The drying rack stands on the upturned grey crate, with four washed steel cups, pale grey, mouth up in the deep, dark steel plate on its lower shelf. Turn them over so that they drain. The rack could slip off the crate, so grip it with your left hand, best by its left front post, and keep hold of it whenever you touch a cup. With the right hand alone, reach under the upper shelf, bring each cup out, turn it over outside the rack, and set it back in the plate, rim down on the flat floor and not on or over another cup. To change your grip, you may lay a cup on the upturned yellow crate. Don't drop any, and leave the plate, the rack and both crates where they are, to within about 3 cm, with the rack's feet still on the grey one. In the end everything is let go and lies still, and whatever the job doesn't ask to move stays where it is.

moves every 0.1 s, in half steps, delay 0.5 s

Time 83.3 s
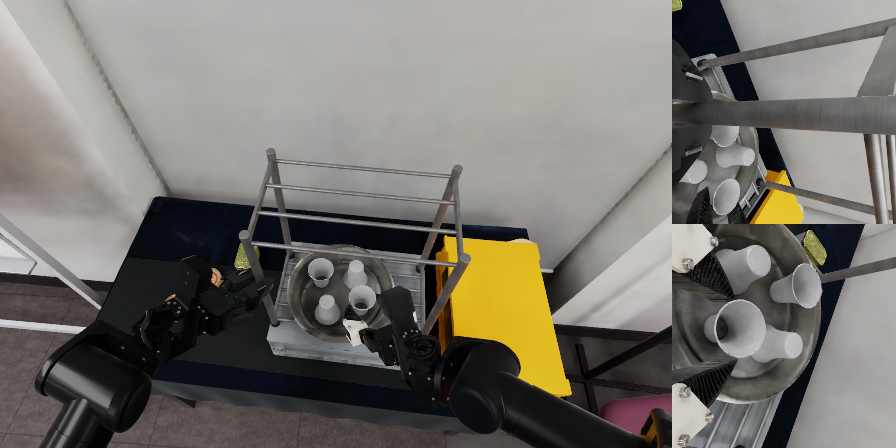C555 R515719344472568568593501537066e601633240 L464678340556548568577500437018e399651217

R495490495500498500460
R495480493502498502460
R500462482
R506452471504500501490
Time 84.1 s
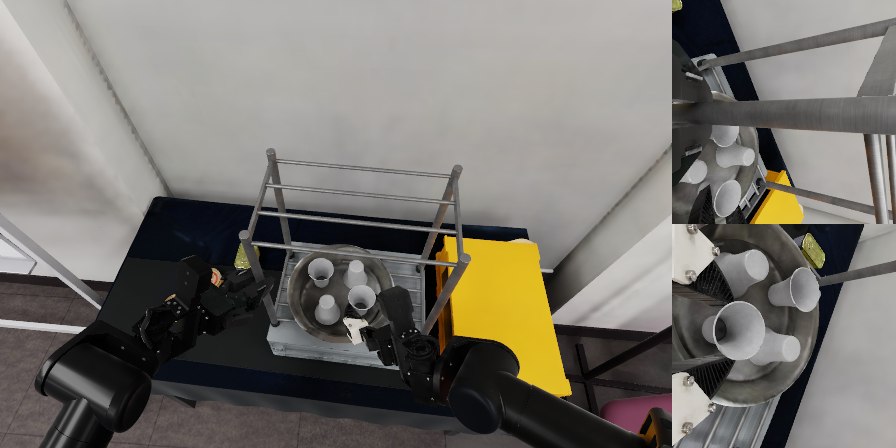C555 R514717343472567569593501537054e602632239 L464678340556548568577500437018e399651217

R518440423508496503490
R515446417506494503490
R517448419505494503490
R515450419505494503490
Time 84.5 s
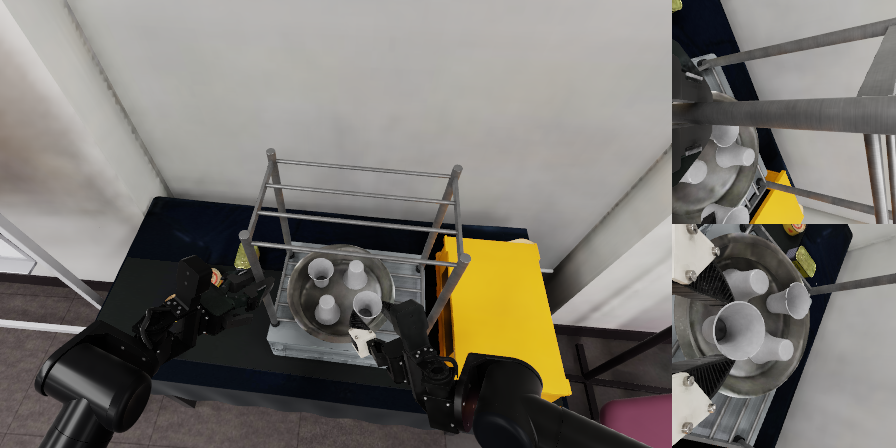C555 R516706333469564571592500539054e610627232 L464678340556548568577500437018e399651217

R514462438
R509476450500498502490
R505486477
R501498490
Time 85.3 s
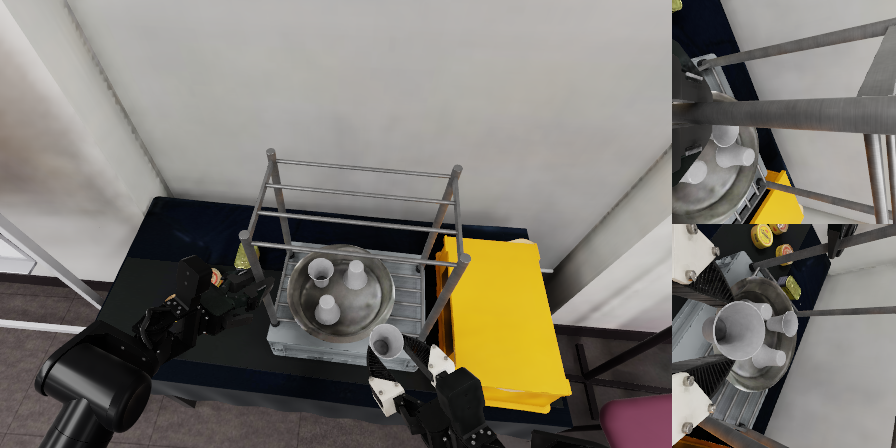C555 R522686308463556574590500544054e624611213 L464678340556548568577500437018e399651217

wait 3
R531526504495504497490e503492494
R614590508481514491490e510468483
R723648508464528485490e518442467
R804648509463540483490e518428457
R703574510482528488490e510456470
R682544501486526490490e505464475
R641530495488522498490e503470479
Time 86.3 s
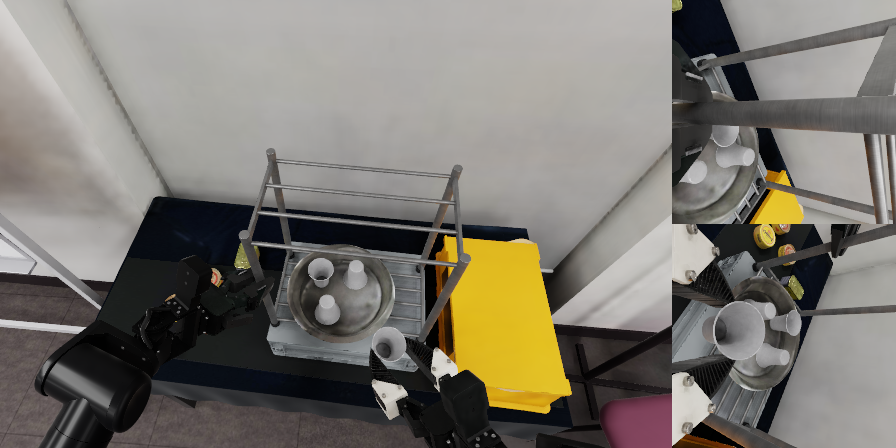C555 R526690307465559573590502543054e625608211 L464678340556548568577500437018e399651217

R609518501495516493490e502482486
R527502502
hold
hold
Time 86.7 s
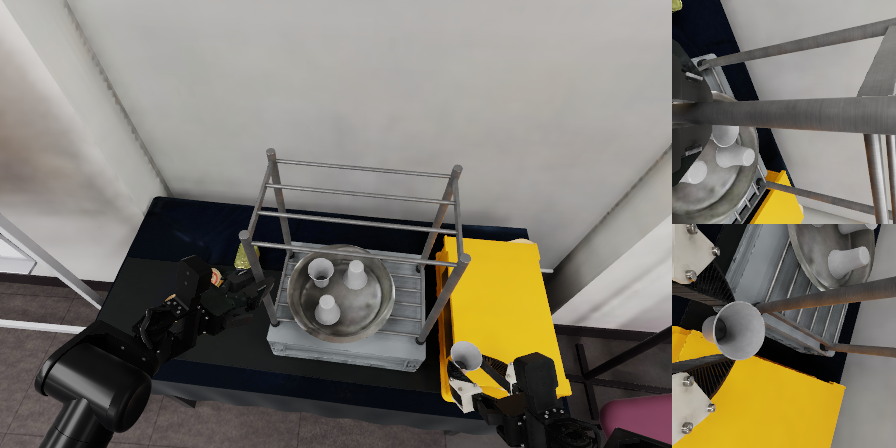C555 R569713307483575564597502524054e628598205 L464678340556548568577500437018e399651217

hold
R501504504490500499490
R501508506481500497490
R499502520477500495490
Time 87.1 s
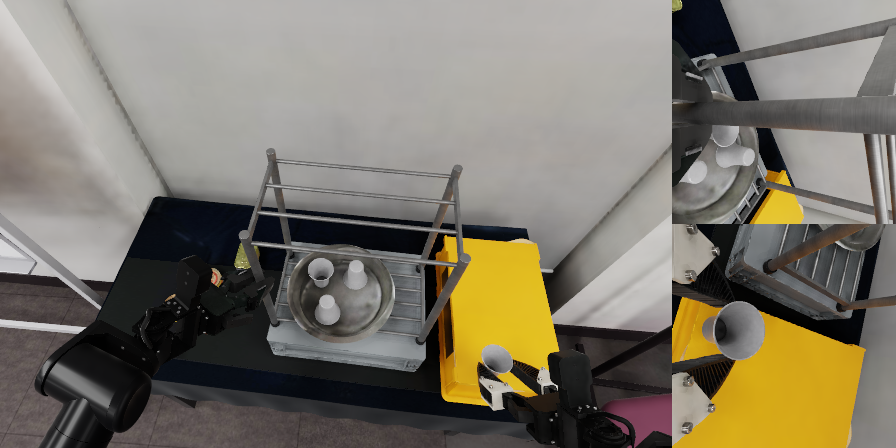C555 R584716307490578562599500515054e628595203 L464678340556548568577500437018e399651217

R497502523471500496490
R496500529471500496490
R499500535471500494490
R496506531471498494490
R494508533471498496490
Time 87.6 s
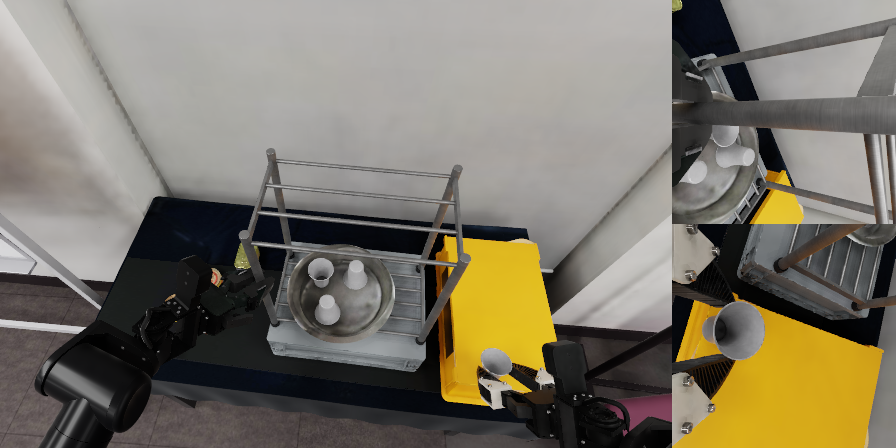C555 R585719305491585553599501515054e628597206 L464678340556548568577500437018e399651217

R496512529473500496490
R498514527475502495490
R496518517484500498490
R498518512490500499490
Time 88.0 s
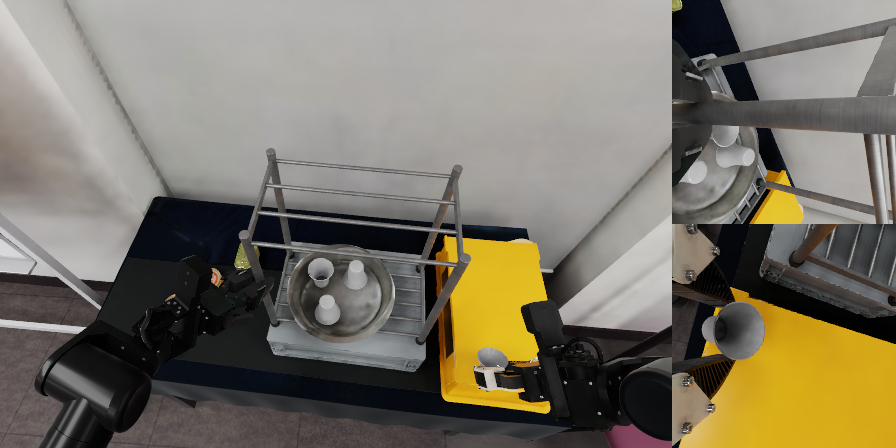C555 R585722305495595530599501515054e624604220 L464678340556548568577500437018e399651217

R498520512
R495518519
R495516519
R496518515
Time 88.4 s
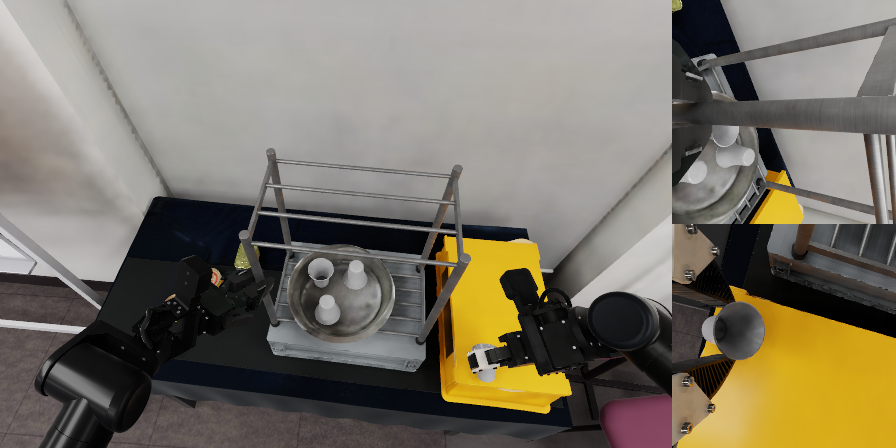C555 R584725309497599511599501515054e617610237 L464678340556548568577500437018e399651217

R496520513
R495522511
R498514502508500501514
R499506496518500502514
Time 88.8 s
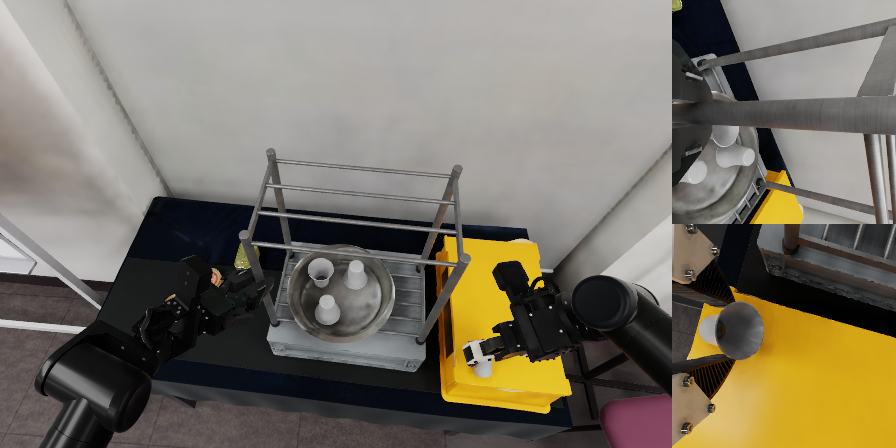C555 R584729312498600508599501515054e612612243 L464678340556548568577500437018e399651217

R502502488527500502512
R500502486531500504507
R497504478529498506500
R497506476529498506500
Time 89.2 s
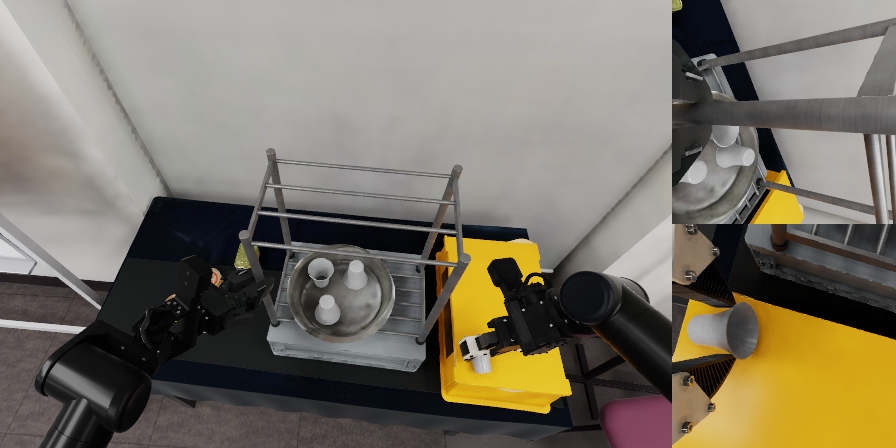C555 R583732316497599510599501515053e611613245 L464678340556548568577500437018e399651217

R499506476531500506500
R498510470529500506500
R498512468527500506500
R498512472527500506500
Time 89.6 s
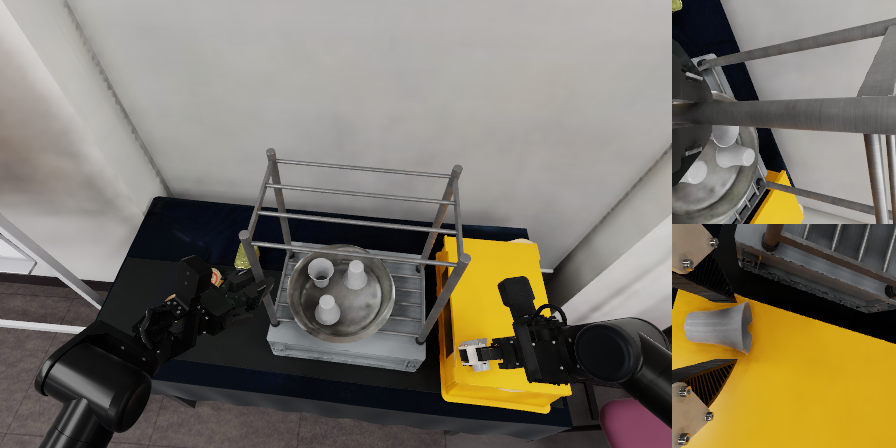C555 R583731318496595531599500515065e619612230 L464678340556548568577500437018e399651217

R498514474523500505500
R500516474517500504500
R502514482506500503460
R506514485500502500460
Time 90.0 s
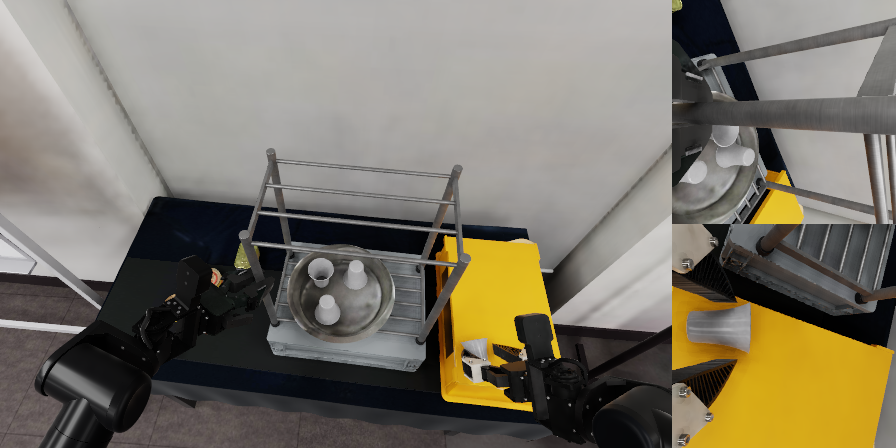C555 R583730318492584554599500515066e624609216 L464678340556548568577500437018e399651217

R503506495500502500460
R501504496500500500460
R500504498498500500460
R502504498498500500460
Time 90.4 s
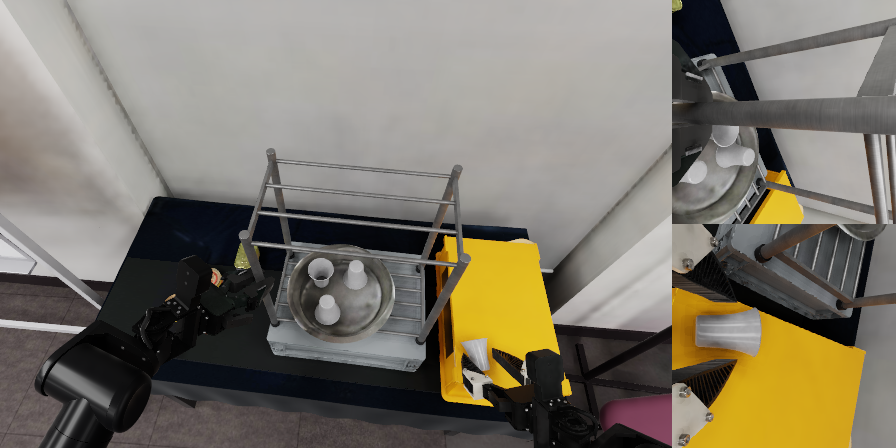C555 R582730315489573567599501516063e625609210 L464678340556548568577500437018e399651217

R500494498
R499482496500498498490
R494462501507492495490
R489444508513488494490
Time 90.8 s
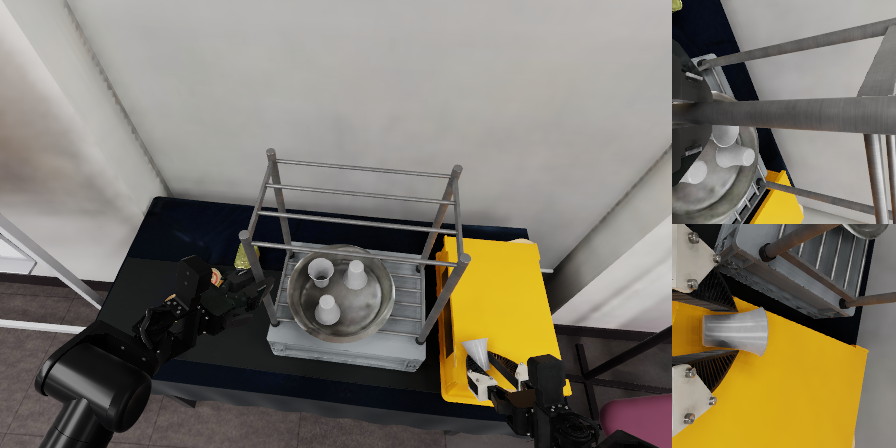C555 R583731315489573568599501515044e625609209 L464678340556548568577500437018e399651217

R482444504517482492490
R478446501521476489490
R479462497517480492490
R485474496513486494490
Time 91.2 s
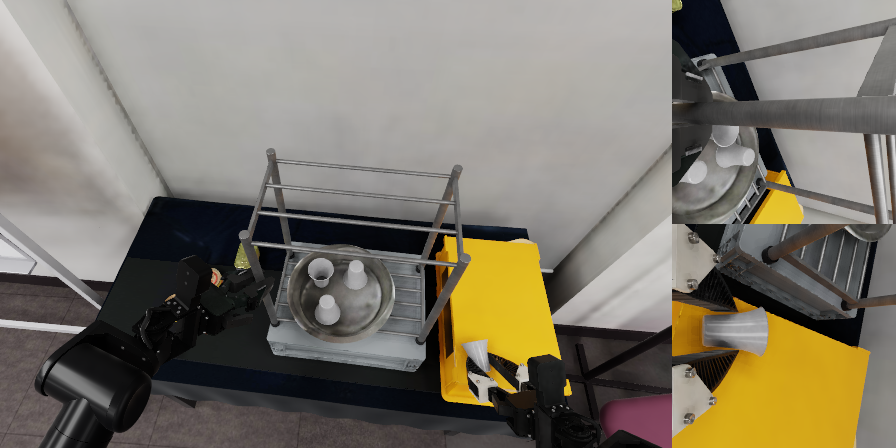C555 R583729314489573567599500517044e625608208 L464678340556548568577500437018e399651217

R492488497506492497490
hold
hold
R500496502
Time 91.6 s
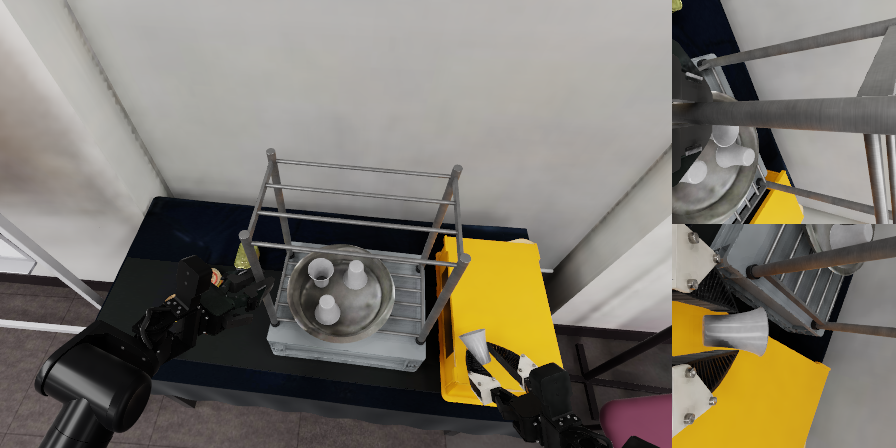C555 R579718315483564575595490530044e627604205 L464678340556548568577500437018e399651217

R500496502
hold
hold
hold
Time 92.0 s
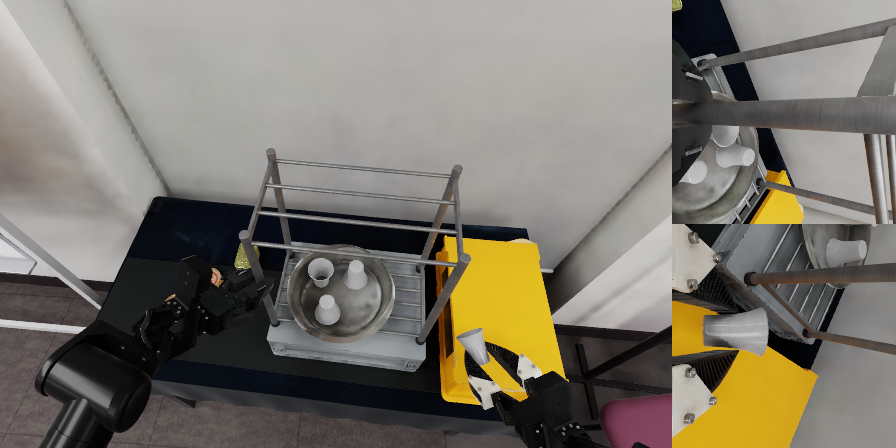C555 R577716315481562576593487534044e627603205 L464678340556548568577500437018e399651217

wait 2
R500500500505484479490
R500500500510466456490
R503498504517448435490
R503496506521436420490
R502498502519434417490
R498498500519436419490
R498498500521434418490
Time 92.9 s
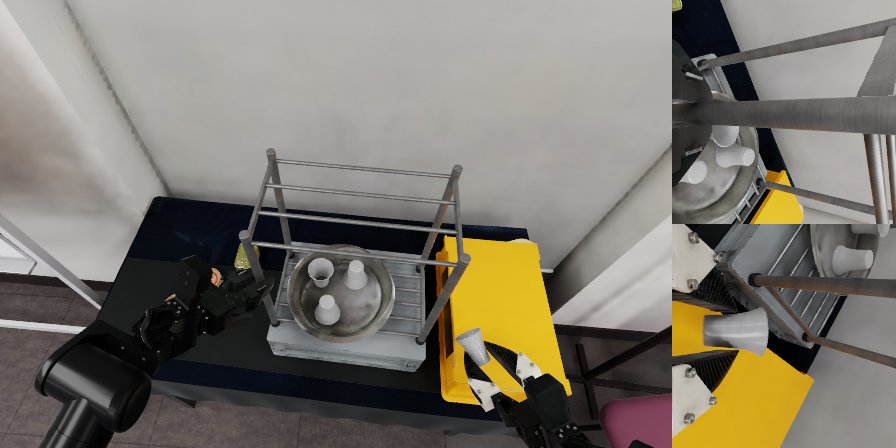C555 R577716314481562576587476542044e627602205 L464678340556548568577500437018e399651217

R495502497519434419490
R495504497518440425490
R495504497517444431490
R484496488510464454490
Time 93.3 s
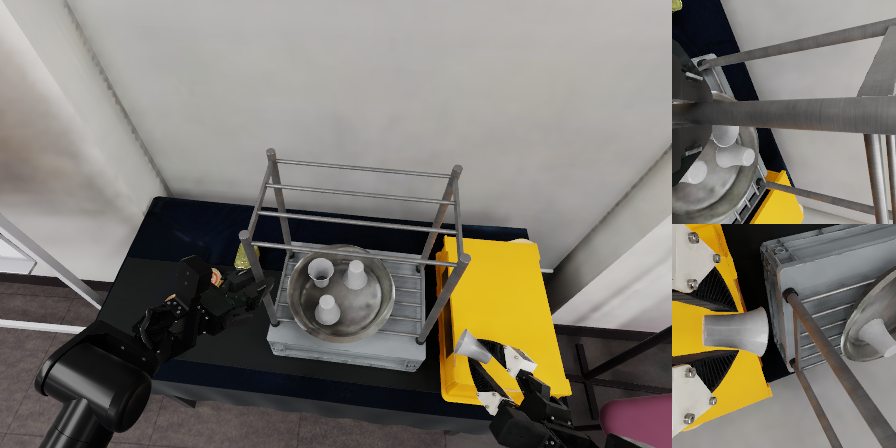C555 R578716315481562576532431565044e627602205 L464678340556548568577500437018e399651217

R473486483505482477490
R445466479505480481490
R434458477507474477490
R424450478507472477490
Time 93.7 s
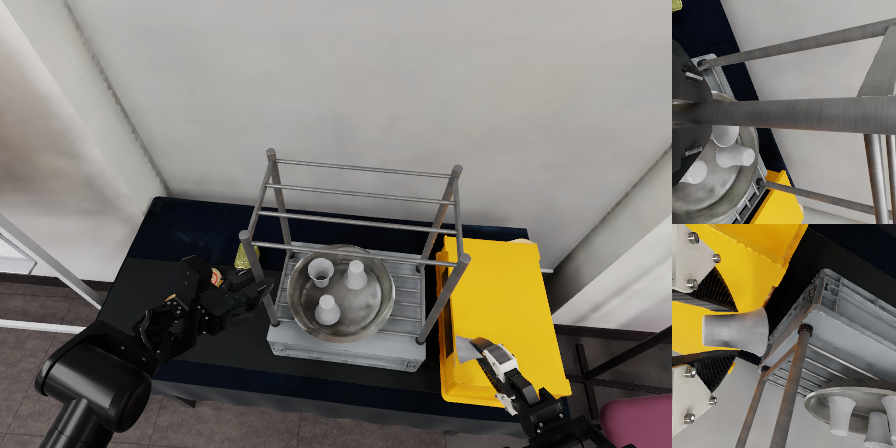C555 R577714315481561577450427547044e627602205 L464678340556548568577500437018e399651217

R425450482509474477490
R418442491511472476490
R414442494509472477490
R414436508509474479490
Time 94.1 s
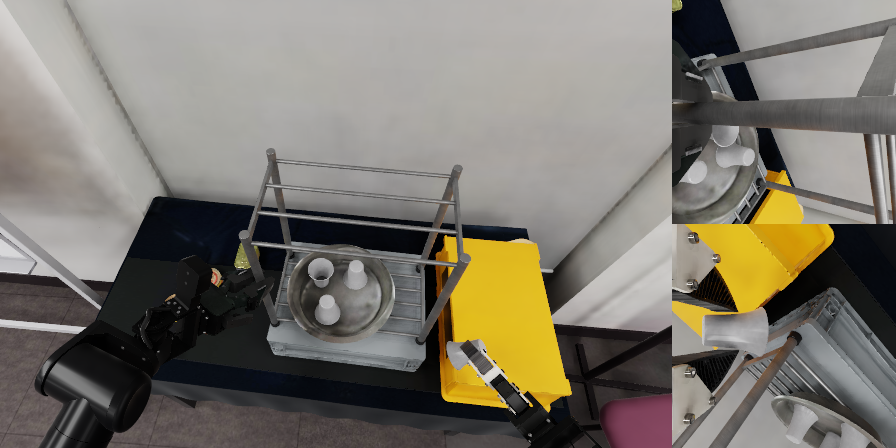C555 R570710313481561577433435536044e627602204 L464678340556548568577500437018e399651217

R414436518511476480490
R430448520510480486490
R448466515507486491490
R466478515507490491490
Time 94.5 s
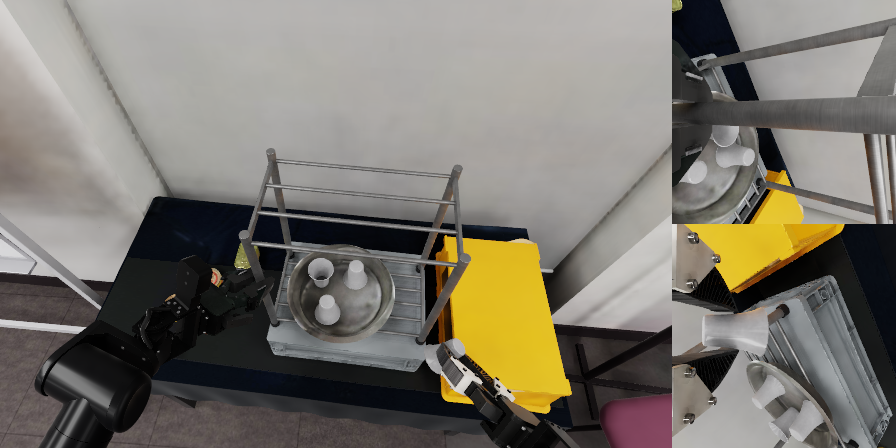C555 R555700309478561576416448517044e627601204 L464678340556548568577500437018e399651217

R465480513507490493490
R471486512505492493490
R472486514505492493490
R470488516507490493490
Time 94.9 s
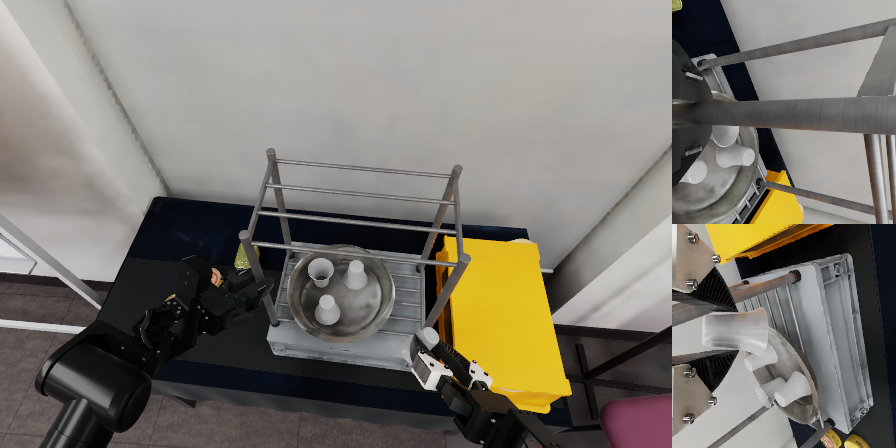C555 R541690312474560576409459502044e627602207 L464678340556548568577500437018e399651217

R470490516509490491490
R476496517507492489490
R474500520507492489490
R477500523509492489490
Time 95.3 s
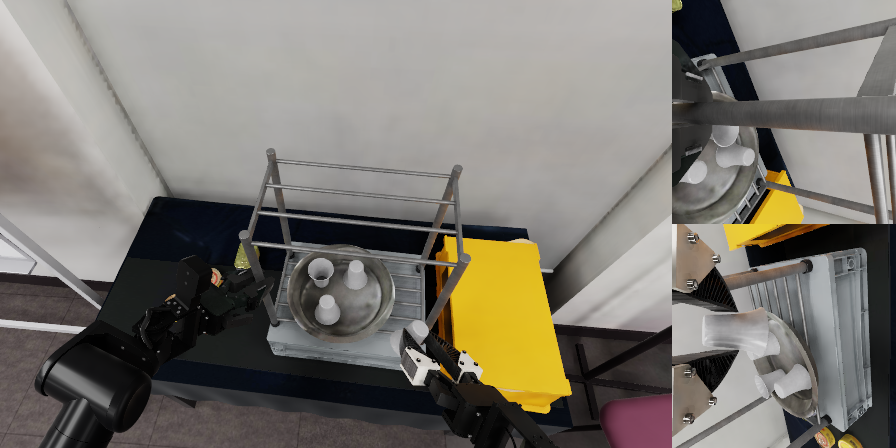C555 R536687314474559577407465495044e626605211 L464678340556548568577500437018e399651217

R479506523509492489490
R483510523509492489490
R485514522509492489490
R485516520509494489490
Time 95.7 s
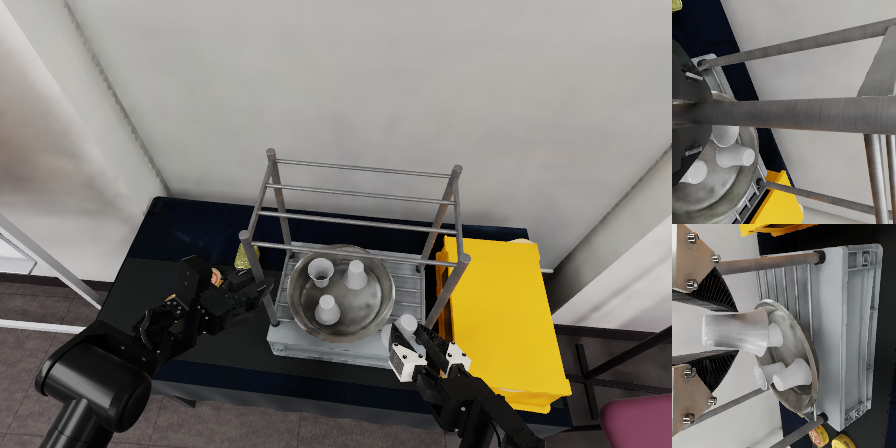C555 R531686317473557578405472488043e625608215 L464678340556548568577500437018e399651217

R485518520507494489490
R482520519505494489490
R485516522505496491490
R485516520505496493490
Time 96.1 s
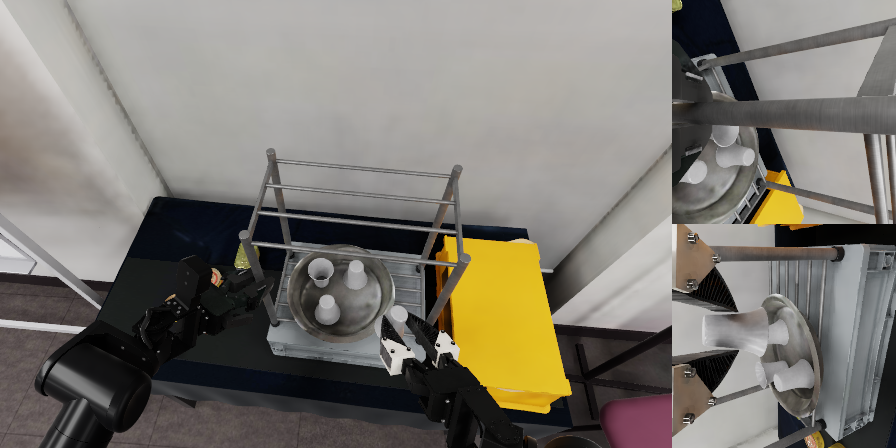C555 R528686321474554580404481481043e622612220 L464678340556548568577500437018e399651217

R485516520505496491490
R484518518505498491490
R483516521503498494490
R482520519501498496490
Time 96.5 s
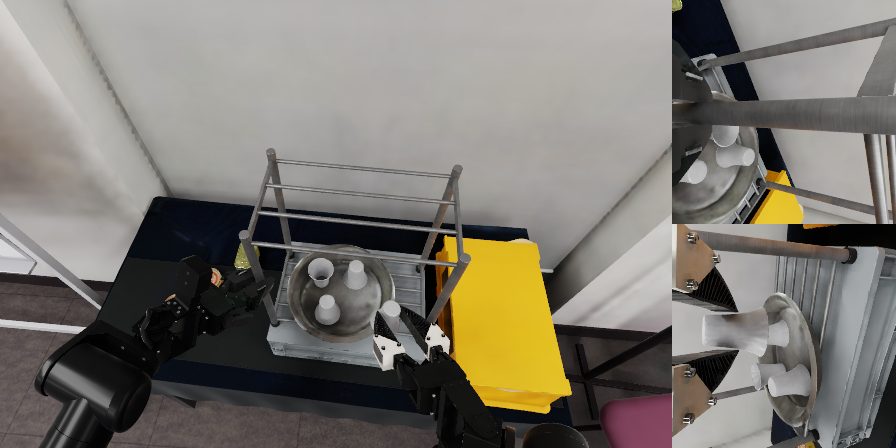C555 R525689326475552581403490477043e620616224 L464678340556548568577500437018e399651217

R485518520501500496490
R482518519
R480516519502500498490
R484516518
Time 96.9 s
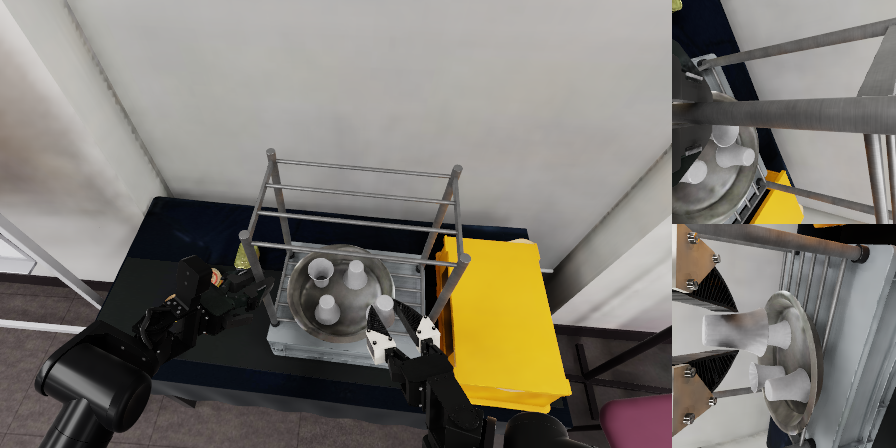C555 R523692330476551583403496475043e616620229 L464678340556548568577500437018e399651217

R484520516
R484522516500500498490
R482522515
R484522514500502498490
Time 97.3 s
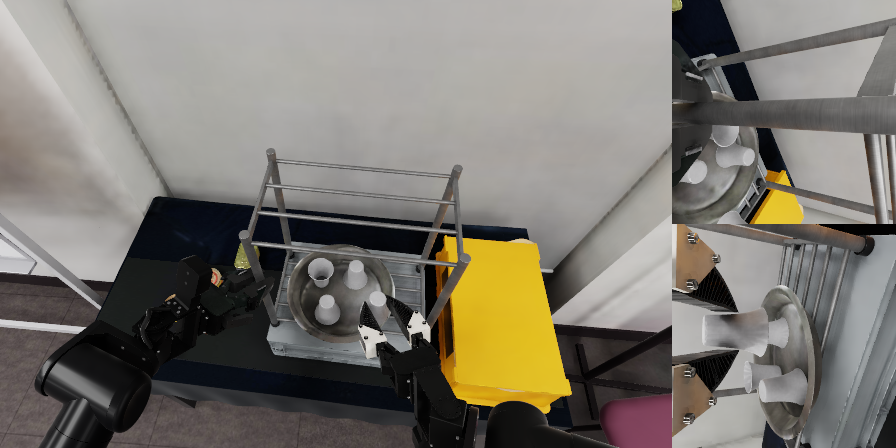C555 R520695334478551583403498475043e613624233 L464678340556548568577500437018e399651217

R486524514
R484524512
R487526512
R489528510
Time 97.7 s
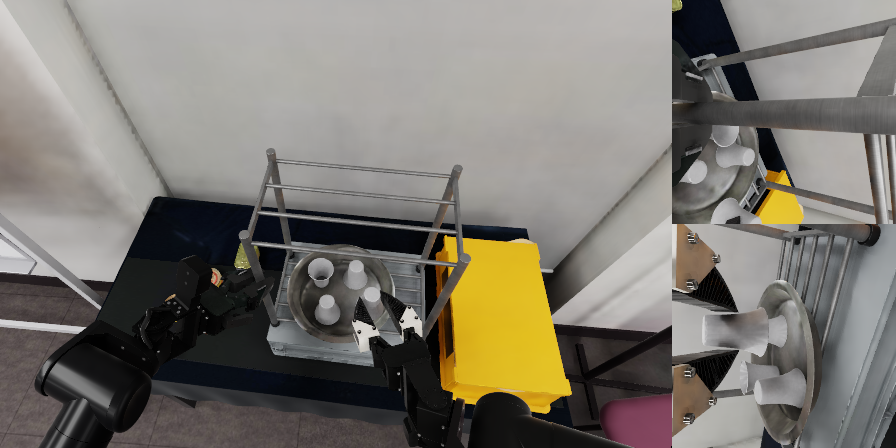C555 R517698338478550584403499475043e609627236 L464678340556548568577500437018e399651217

R491528507
R492520503
R492520501
R494520503
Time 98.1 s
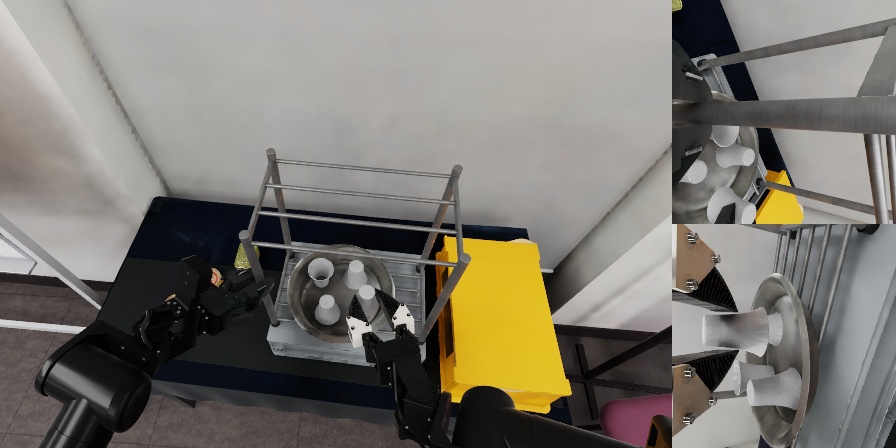C555 R515702341480551584403500477043e605629238 L464678340556548568577500437018e399651217

R494524501
R494522503
R494520501
R494516501
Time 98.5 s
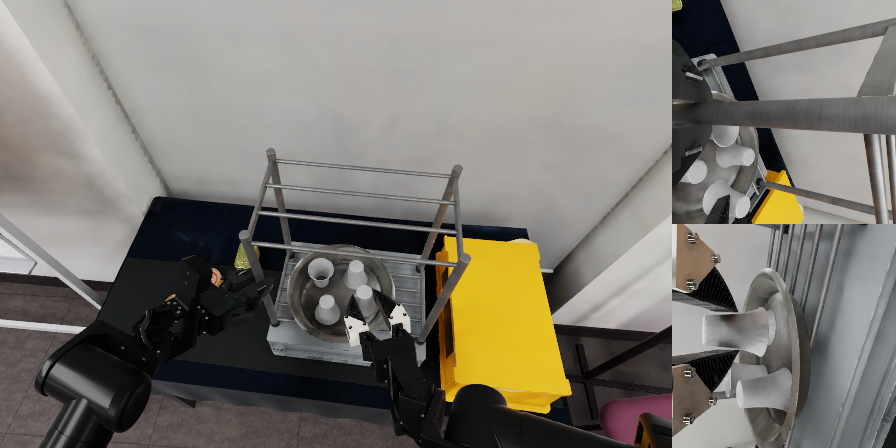C555 R514706343480551584403500477043e603632239 L464678340556548568577500437018e399651217

R494514499
R494514499
R496514499
R496514499
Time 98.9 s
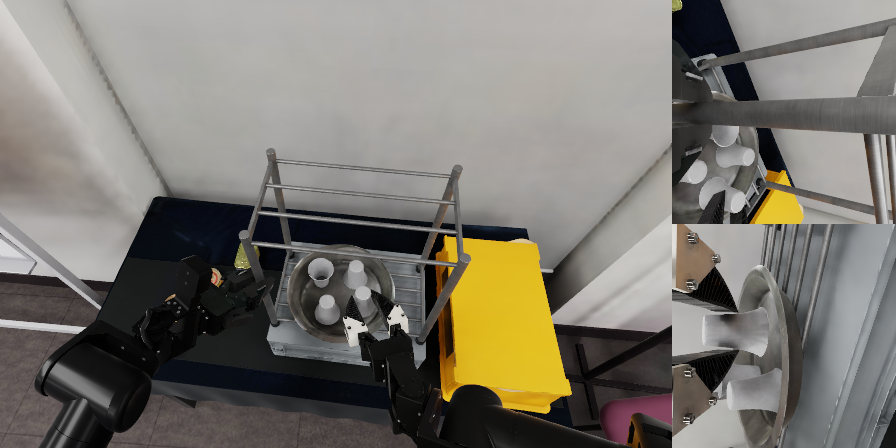C555 R514710343480551584403500477043e602633240 L464678340556548568577500437018e399651217

R496512499
R494512497
R494512499
R494512499
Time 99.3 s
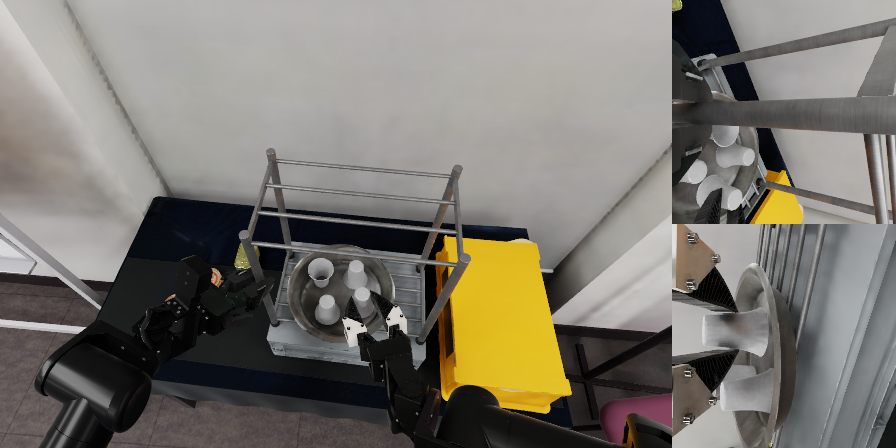C555 R514712344480551584403500477043e600634240 L464678340556548568577500437018e399651217

R496512499
R495512497
R495512497
R494512497
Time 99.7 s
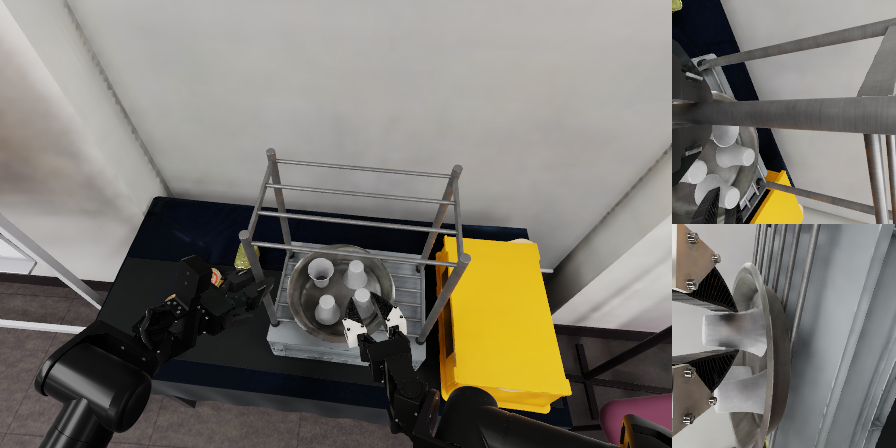C555 R514714344480551584403500477043e600635240 L464678340556548568577500437018e399651217

R494512499
R496510499
R496506499
R495504497
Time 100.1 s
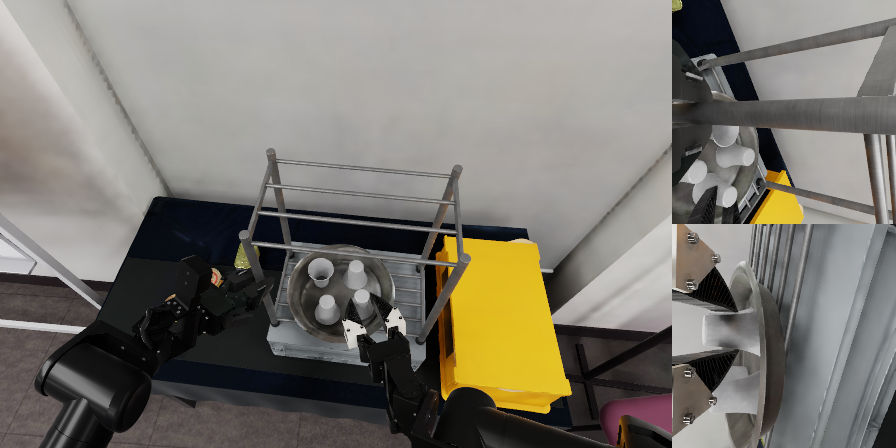C555 R514716344480551584403500477043e599635240 L464678340556548568577500437018e399651217

R495502497
R495502497
R495502497
R496502499
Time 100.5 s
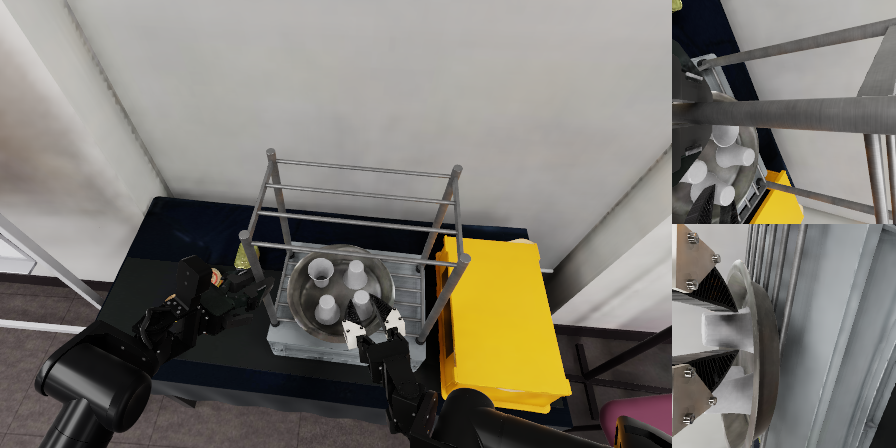C555 R514717344480551584403500477043e598636240 L464678340556548568577500437018e399651217

R496502499
hold
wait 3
R500500500500500500514
R500500500500500500513
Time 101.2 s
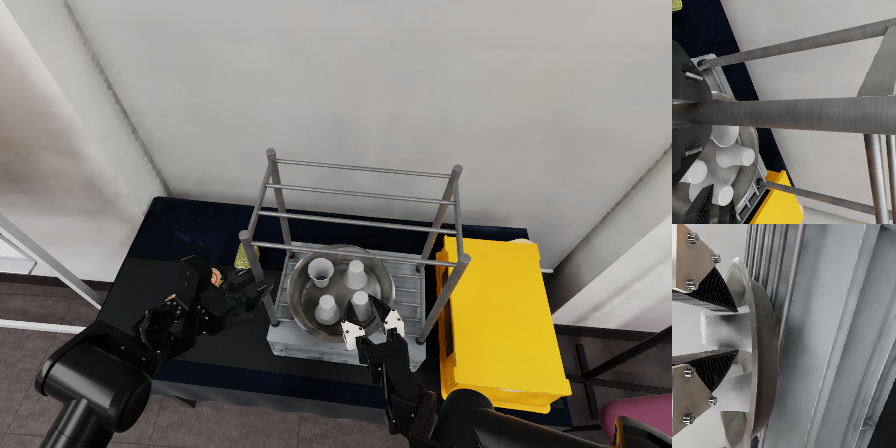C555 R513718344480551584403500476043e598636240 L464678340556548568577500437018e399651217

R503492495502500500511
R507484489502500500506
R507470481498502500513
R507456475498500498512
R489432481494498499509
R478420485488498498505
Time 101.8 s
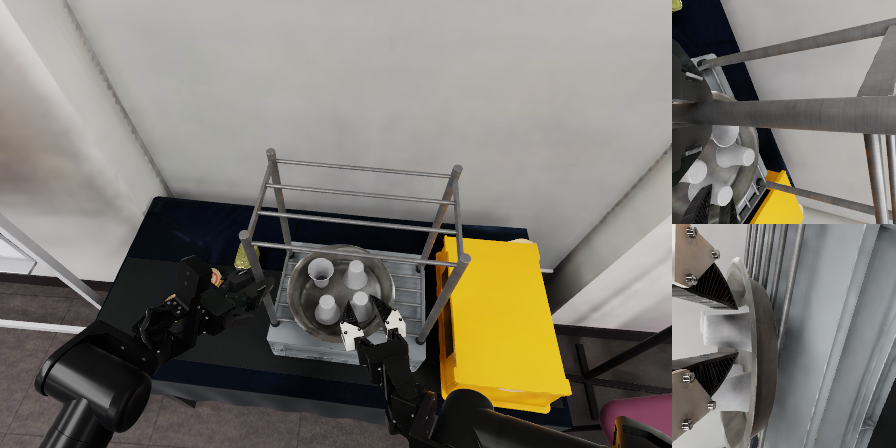C555 R513717344479550584403500476051e599636240 L464678340556548568577500437018e399651217

R452406503487496496500
R441408514485496496500
R428414522485494496500
R427420528485494496500
